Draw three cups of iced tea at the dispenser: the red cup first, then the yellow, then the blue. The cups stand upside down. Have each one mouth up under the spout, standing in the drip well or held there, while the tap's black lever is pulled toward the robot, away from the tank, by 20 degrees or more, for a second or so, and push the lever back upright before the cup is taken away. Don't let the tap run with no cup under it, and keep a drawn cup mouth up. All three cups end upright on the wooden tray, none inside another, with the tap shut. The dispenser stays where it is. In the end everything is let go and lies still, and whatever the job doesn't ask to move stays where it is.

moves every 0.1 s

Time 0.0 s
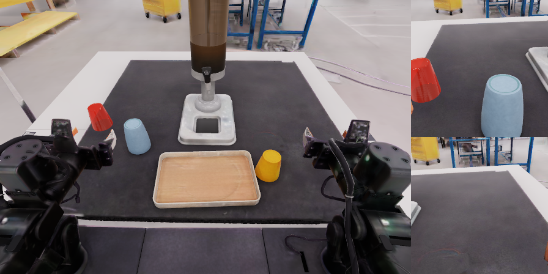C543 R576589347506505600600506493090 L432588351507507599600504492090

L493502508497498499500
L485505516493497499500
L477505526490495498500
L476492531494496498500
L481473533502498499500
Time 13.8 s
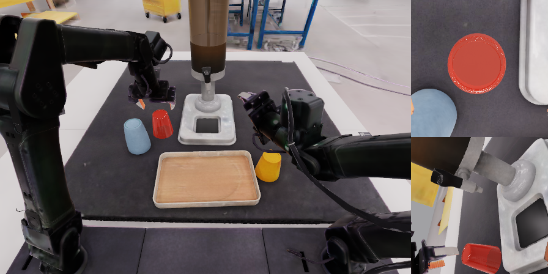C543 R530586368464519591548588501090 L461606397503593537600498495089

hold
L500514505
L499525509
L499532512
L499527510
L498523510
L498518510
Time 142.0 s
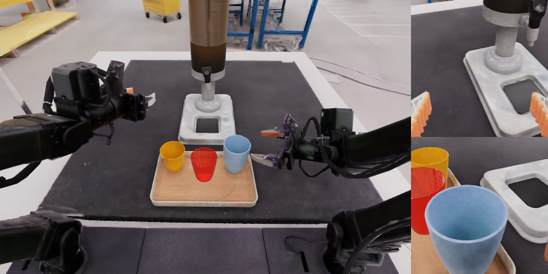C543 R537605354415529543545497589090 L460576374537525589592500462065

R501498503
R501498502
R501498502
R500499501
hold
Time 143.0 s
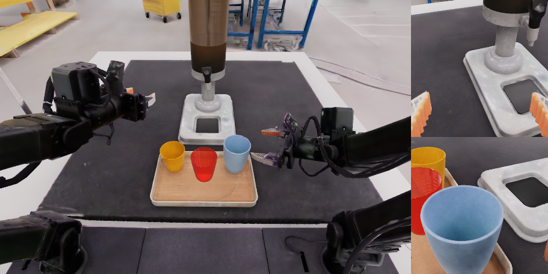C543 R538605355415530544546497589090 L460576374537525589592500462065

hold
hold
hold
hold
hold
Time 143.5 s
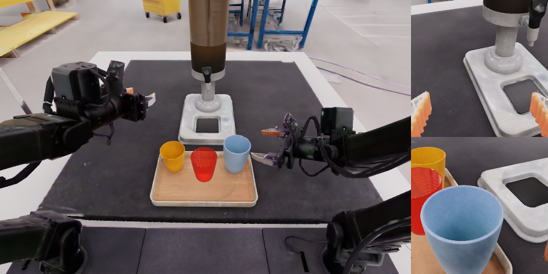C543 R538605355415530544546497589090 L460576374537525589592500462065

hold
hold
hold
hold
hold
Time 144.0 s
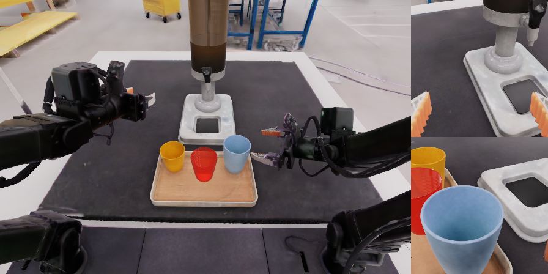C543 R538605355415530544546497589090 L460576374537525589592500462065

done
